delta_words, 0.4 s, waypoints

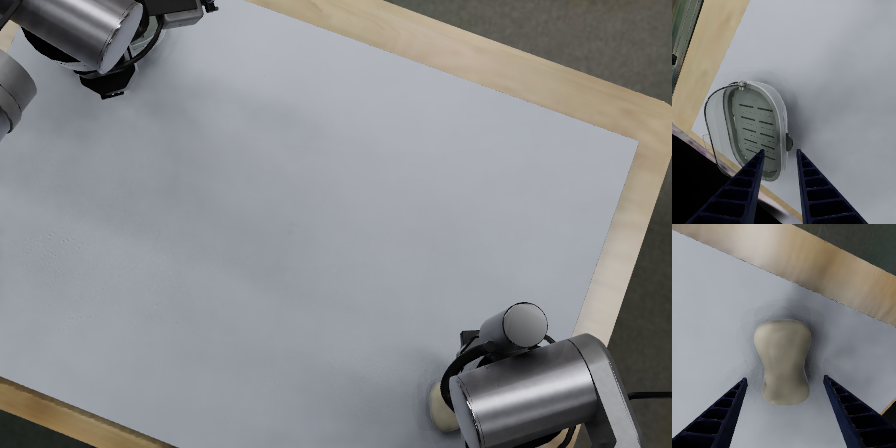R 139 1093 19, 0 100 0, 4 0 -100, 77. L -242 1053 397, -1 97 23, 28 22 -93, 34. Camera 1125, 0 98 19, 100 0 0

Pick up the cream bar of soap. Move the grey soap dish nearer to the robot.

R down 13 tipaway 0 close 1 L right 1 down 14 away 3 tipaway 0 close 1
